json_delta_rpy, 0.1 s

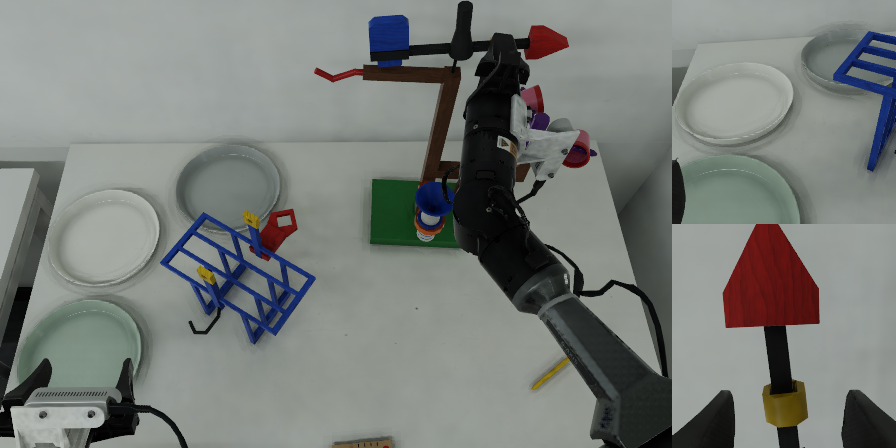R 500 -183 400, 98 -19 -1, -1 2 -100, 44. L 191 301 208, 93 4 -36, 2 -100 -6, 88. Camera -12 5 912, 50 0 -87, 0 -100 0

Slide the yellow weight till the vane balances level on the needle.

{"right": {"position": {"x": -3.6, "y": 0.9, "z": 0.0}}}
